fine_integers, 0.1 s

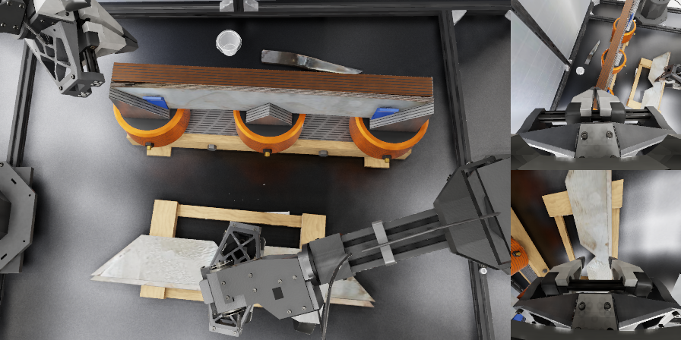R -95 10 67, 13 -2 -99, -97 20 -13, 55. L 197 149 264, 23 -62 -75, -96 -27 -8, 0. Camera -129 -23 805, 26 1 -97, -1 -100 -1
-9516,1030,6722,-19213,23657,-1455,5490,19655,14909,26386,20833,-16256,8487,0

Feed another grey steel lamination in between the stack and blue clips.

-9595,2043,6370,-20185,23423,-558,5497,19656,14908,26380,20835,-16256,8485,0
